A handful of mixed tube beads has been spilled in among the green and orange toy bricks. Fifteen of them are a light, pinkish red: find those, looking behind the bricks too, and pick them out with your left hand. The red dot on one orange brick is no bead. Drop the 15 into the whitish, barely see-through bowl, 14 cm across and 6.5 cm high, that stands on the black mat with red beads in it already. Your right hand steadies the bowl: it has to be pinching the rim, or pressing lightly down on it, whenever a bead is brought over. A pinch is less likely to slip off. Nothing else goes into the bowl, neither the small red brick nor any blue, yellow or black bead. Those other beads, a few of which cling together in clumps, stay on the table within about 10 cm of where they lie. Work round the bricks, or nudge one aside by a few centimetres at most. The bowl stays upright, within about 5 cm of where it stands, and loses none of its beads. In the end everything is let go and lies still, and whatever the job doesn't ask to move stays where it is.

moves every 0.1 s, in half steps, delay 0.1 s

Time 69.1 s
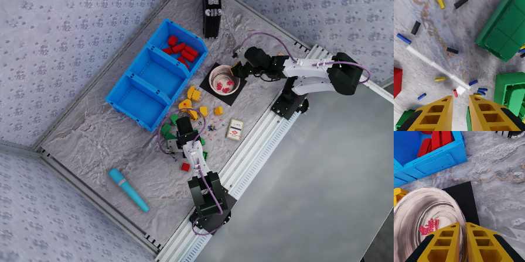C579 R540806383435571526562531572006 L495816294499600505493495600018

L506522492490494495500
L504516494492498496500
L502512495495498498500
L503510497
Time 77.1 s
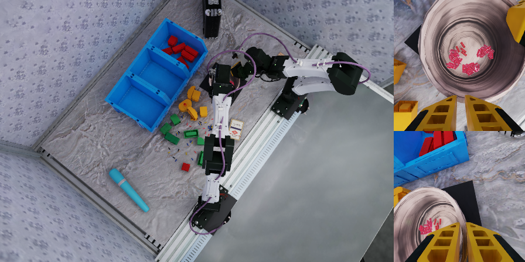C579 R540806382434571525561531573006 L528803352510595531596483522009

R501500504 L478492412503632550500
R501500504 L477486417504634547500
R501500504 L478484421506636542500
L480488418505636538500
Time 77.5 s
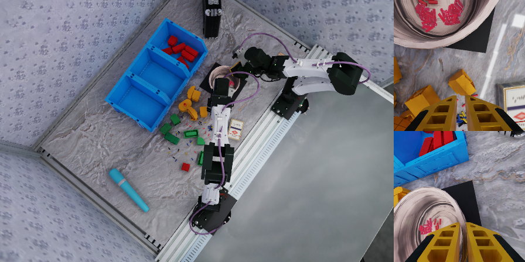C579 R540806382434571525561531573006 L526807334507598519588503453009

L480504407500608530500
L483514402493580522500
L483520417488548515500
L487522433487526511500
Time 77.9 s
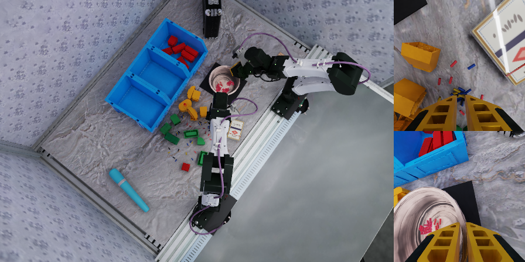C579 R540806382434571525561531573006 L523812317504599510553506415009

L487516458490512508500
L490512472492506507500
L492502488498504505500
L493498492
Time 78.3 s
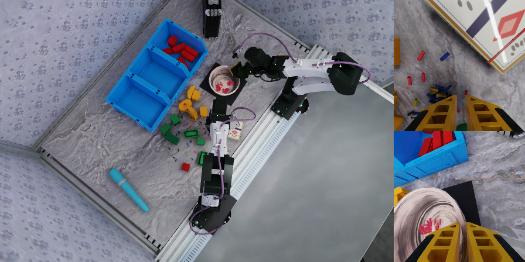C579 R540806382434571525561531573006 L523816311503600504546502411009

L492498490
L492496490
L492496490
L492496490
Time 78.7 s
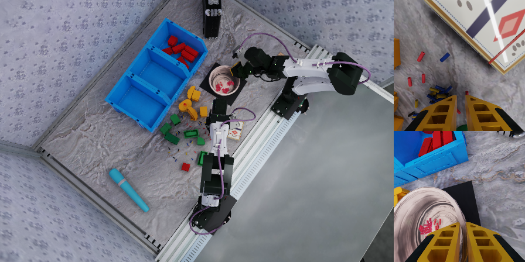C579 R540806382434571525561531573006 L523817311503600504545502411009

L492496490
L495496491
L497494492
L498494494
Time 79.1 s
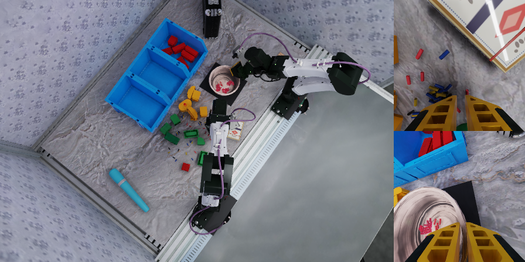C579 R540806382434571525562531572006 L522817311502600504545503411009

L500494494
L500494494
L501494496
L501494497
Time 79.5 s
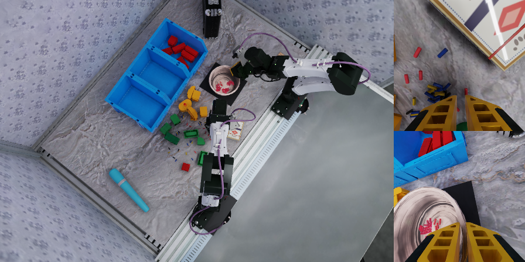C579 R540806382434571525562531572006 L522817310501600503545502411009

L500496500
hold
hold
hold
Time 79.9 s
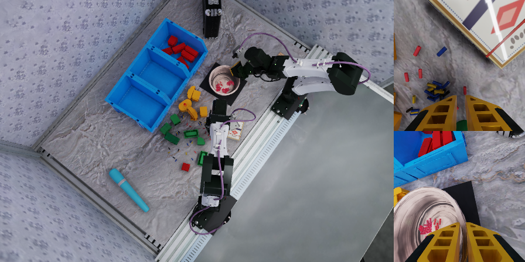C579 R540806382434571526562531572006 L522816310501600503545502411009

L505504502498494501500
L508508504497488499500
L507514502496490499500
L504518501494490500500
L502522499492492501500
L501526497490494501500
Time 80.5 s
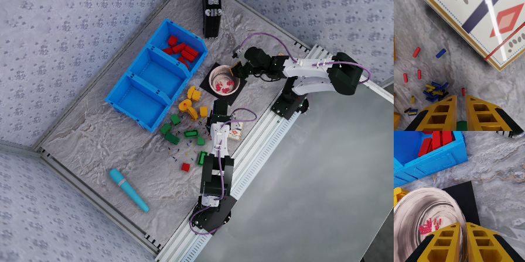C579 R540806382435571526562531572006 L522816309501600503547502412009

L501530496490496501500
L501530496490496501500
L501524497492496501500
L502522499492496501500
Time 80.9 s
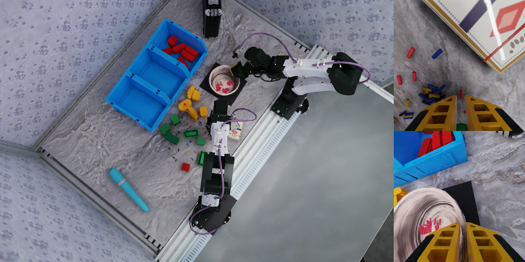C579 R540806382435571526562531572006 L522818309501600501547500412009

L500520500494496500500
L500520500494496500500
L500518500494496500500
L501516502494496502500
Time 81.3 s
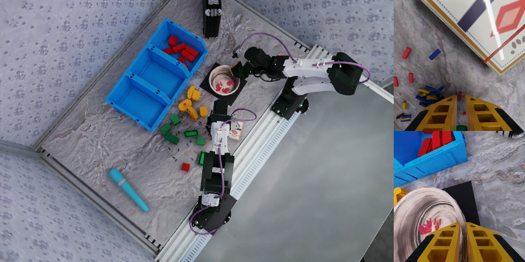C579 R540806382435571526562531572006 L522819308501600499547499412009

L500506506
L500504506
L502504506
L502504506
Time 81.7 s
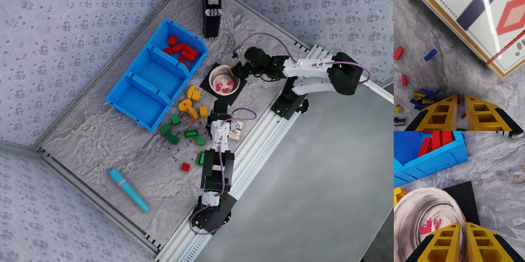C579 R540806382435571526562531572006 L522820308500600497549497413009

L502504506
L500504506
L500504506
L500504506
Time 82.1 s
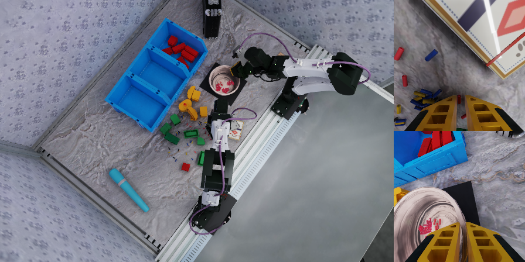C579 R540806382435571526562531572006 L523820308500600496549497413009

L502504506504500499491
L501504504504500499491
hold
hold
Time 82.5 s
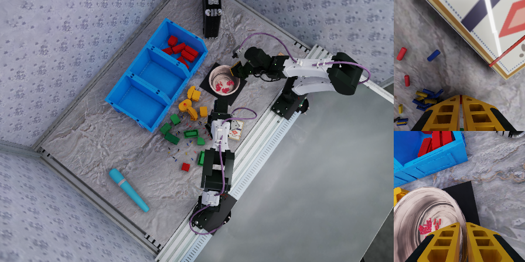C579 R540806382435571526562531572006 L522820309499600497549498413002

hold
L501474502512500498499
L501442502522500496499
L504402522538500495499
L507364549550500493499
L506386547542500494499
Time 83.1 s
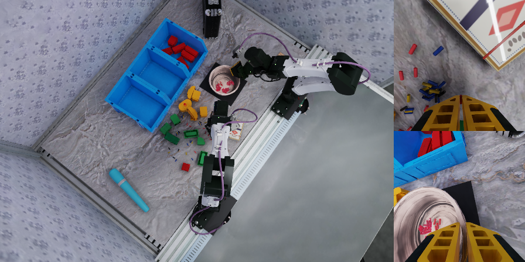C579 R540806383435571526562531572006 L522817308500600502549502413002

L505426532526500495499
L502458518514500497499
L502468512510500499499
L502468512510500499499
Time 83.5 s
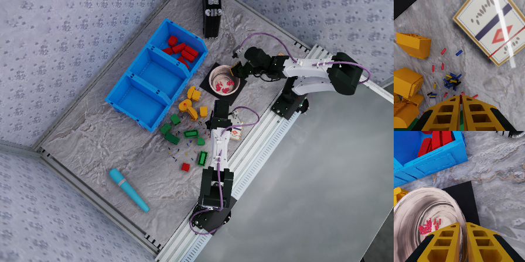C579 R540806383435571526562531572006 L523807313501599516549514414002

L502468512509500497499
L502468512509500497499
L502472512509500497499
L502482506
L502494499
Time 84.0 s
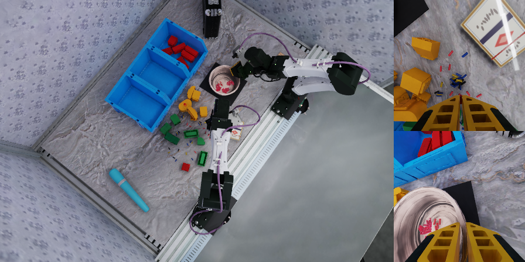C579 R540806383435571526562531572006 L523803315502598521549517415002

hold
hold
hold
hold
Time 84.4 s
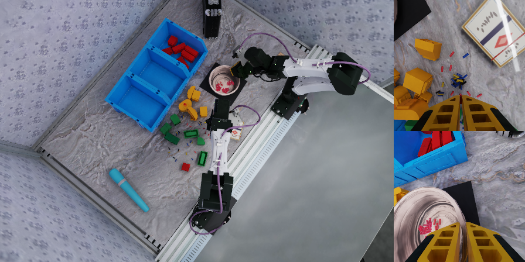C579 R540806383435571526562531572006 L523803315502598522549518415002

hold
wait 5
L501498515
L502496531501500502499
L505494562502478495499
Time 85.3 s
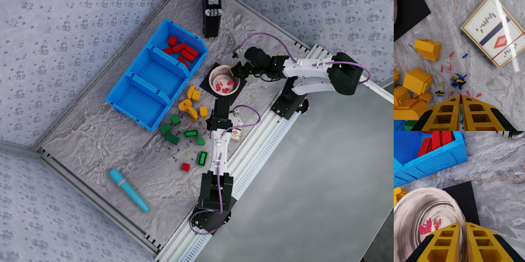C579 R540806383435571526562531572006 L523802315503598521549517415002

L506502583502458489499
L505508585496424478499
L505510581496400470499
L505510575494384464499
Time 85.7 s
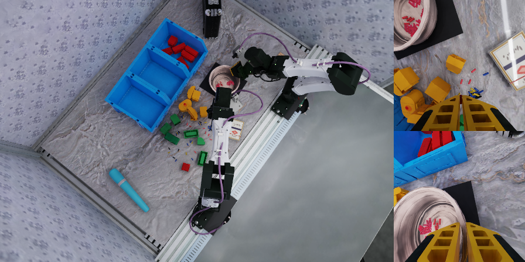C579 R540806383435571526562531572006 L525798329504596527567517428002

L503514569492374460499
L502516567491370457499
L501520568490366455499
L498520573490368455499
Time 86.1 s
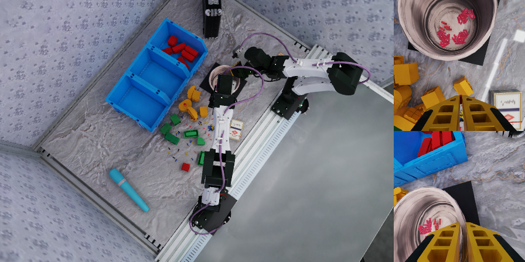C579 R540806383435571526562531572006 L527796341506595530597501476002

L498522579492368454499
L500528589495394462499
L500532597499418468499
L498542590502448480499
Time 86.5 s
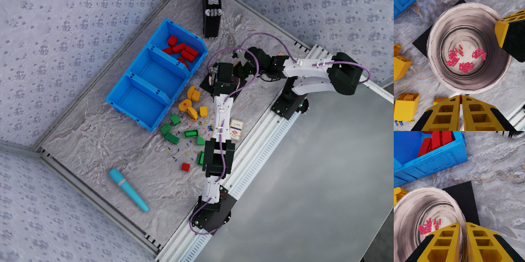C579 R540806383435571526562531572006 L529795355508594534593480531002

L496550580500468489499
L493554553498482494499
L491554539495488498499
L490548519494492500499
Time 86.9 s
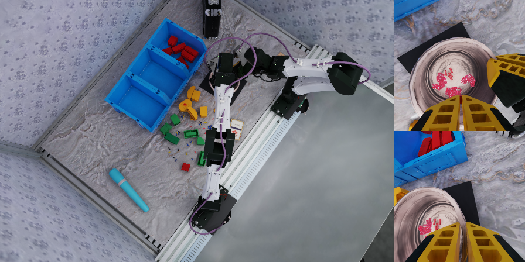C579 R540806383435571526562531572006 L531799366509592538586473544002

L488538515496494501499
L487534507496496501499
L487534507
L487534507
L487534507496496501499
L487530507
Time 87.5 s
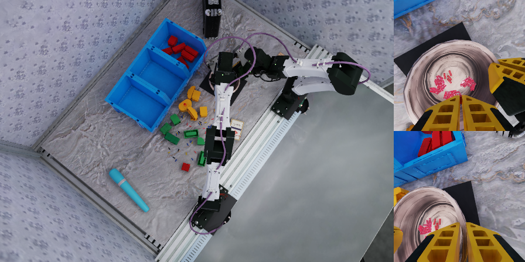C579 R540806383435571526562531572006 L530801367509593537585473545002

L492524507
L496510508
L499498509
L501494508
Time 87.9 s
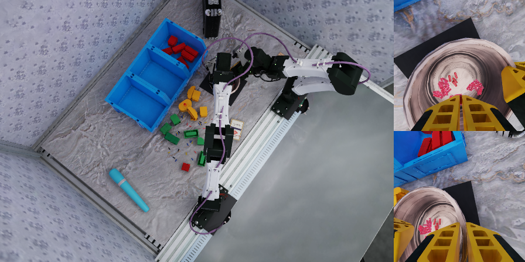C579 R540806383435571526562531572006 L529805367509594534585475547002

L500494506
L499496504
L501496502
hold
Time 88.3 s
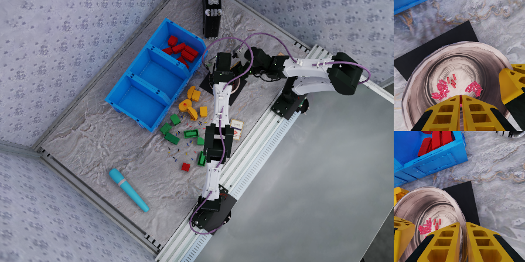C579 R540806383435571526562531572006 L529804368509593535584474547002

hold
hold
L502496499500500500514
L500494500500500500508
L499482490502500499505
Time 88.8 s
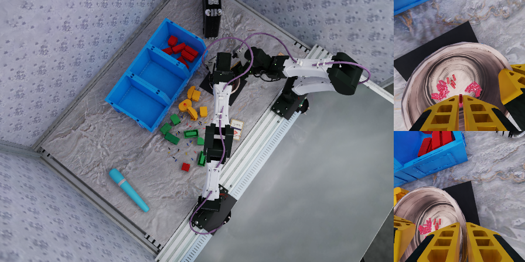C579 R540806383435571526562531572006 L529804368509593536584474547008

L497472480
L487466439498514507500
L477456400496528514500
L471452375497562529500
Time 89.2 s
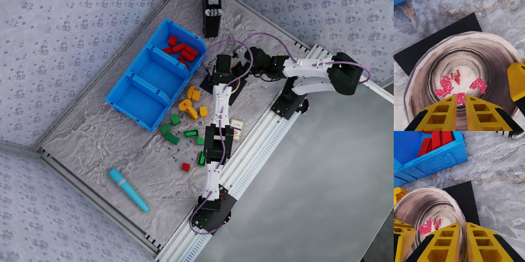C579 R540806382435571526562531573006 L529806363509594533586476546010

L464458367499592539500
L460484370497614546500
L460506374494626549500
L461518376493630547500
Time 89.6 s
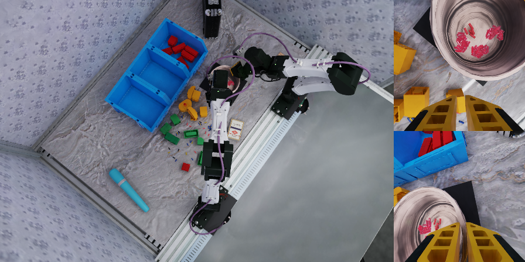C579 R540806382434571525561531573006 L525802345508596527598488516010

L461522372492630543500
L463524377489598529500
L465526387486566520500
L470530409485536512500
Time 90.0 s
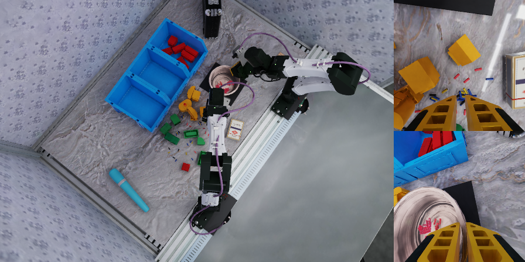C579 R540806382434571525561531573006 L520809322503599515590504456010

L477534421484518508500
L483530445485510505500
L486524460486506503500
L489512474491506503500
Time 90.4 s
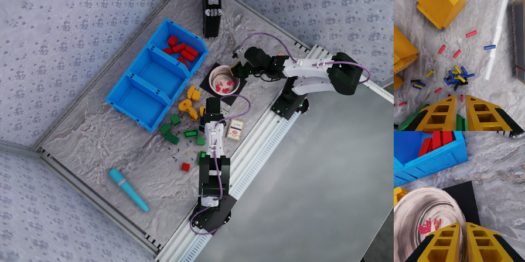C579 R540806382434571525561531573006 L517815312502600507585502448010

L491512475492506503500
L495512474491504503500
L494512472490504501500
L494512472490504501500
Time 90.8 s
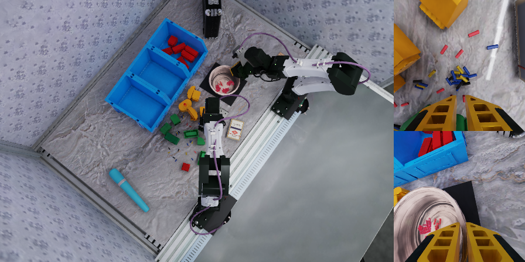C579 R540806382434571525561531573006 L516815313501600507585503448010

L494510472490504501500
L496510476492504501500
L497506480494502502500
L497502486
